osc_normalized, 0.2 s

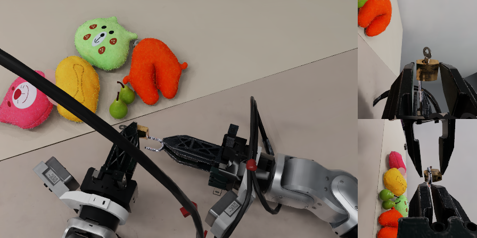R 325 -42 116, 66 76 -1, 7 -5 100, 4. L 352 -3 124, 76 -65 -1, 1 -1 100, 24. Camera 76 47 682, 44 -18 -88, -38 -93 0

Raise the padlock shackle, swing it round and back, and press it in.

[0.004, -0.002, 0.002, -0.415, -0.480, 0.002, 1.00, -0.001, -0.002, 0.000, 0.000, 0.000, 0.000, 1.00]
